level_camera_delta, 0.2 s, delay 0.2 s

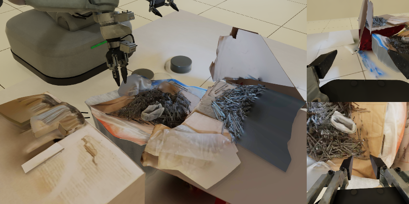R -110 599 834, 16 91 -39, -51 -26 -82, 38. L 86 525 1287, 61 27 -75, -78 3 -63, 101. Camera 906, 1 64 77, 100 -1 0

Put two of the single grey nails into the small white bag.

R539527476501506522480
